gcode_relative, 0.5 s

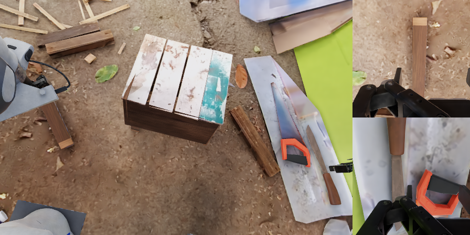R 424 -755 -137, 3 13 -99, -38 92 11, 66. L 346 388 6, -3 -1 -100, -66 76 1, 87. Camera 148 45 732, 34 -11 -93, 19 -97 18

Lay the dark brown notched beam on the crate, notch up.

T1 G91 G1 X-4.2 Y47.6 Z36.7 A6.5 B0.0 C0.6 S66.1
T2 G91 G1 X0.0 Y-0.2 Z-59.2
